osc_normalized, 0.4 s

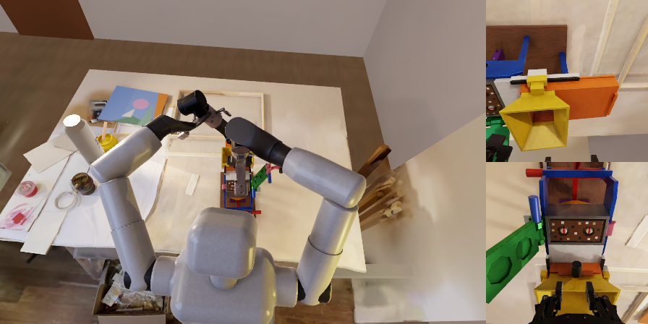R 420 -9 244, 27 2 -96, -9 100 0, 31. L 518 4 277, 14 -56 -82, 99 13 8, 54. Camera -195 -36 1152, 57 1 -82, 6 -100 3

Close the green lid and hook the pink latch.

[0.033, -0.083, 0.089, 0.015, -0.017, -0.033, 0.11, 0.000, 0.000, 0.000, 0.000, 0.000, 0.000, -0.58]
